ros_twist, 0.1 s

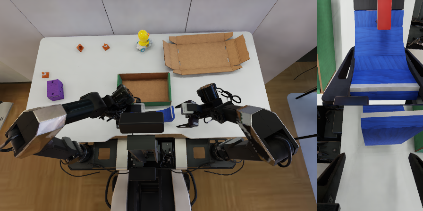R 148 -128 60, -2 77 -64, 100 2 0, 84. L 139 84 72, 2 -33 -94, -100 -9 1, 54. Camera -48 -36 820, 31 0 -95, -1 -100 0

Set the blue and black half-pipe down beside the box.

right_twist: {linear: {x: 0.000, y: 0.000, z: 0.000}, angular: {x: 0.00, y: 0.00, z: 0.00}}
right_gripper: {position: 0.084}
left_twist: {linear: {x: -0.003, y: -0.002, z: -0.030}, angular: {x: -0.01, y: -0.03, z: -0.06}}
left_gripper: {position: 0.013}
